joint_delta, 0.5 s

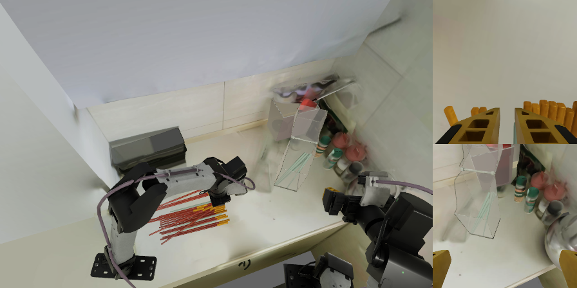R joints -24 29 58 -63 -19 -12, 175 -325 280, 84 0 -54, -1 -100 -1, 94. L joints -51 114 76 -45 -4 22, 252 18 17, 14 -5 -99, -95 -30 -12, 12. Camera -98 12 875, 56 3 -83, 6 -100 0

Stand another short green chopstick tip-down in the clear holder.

L503508505488528501503
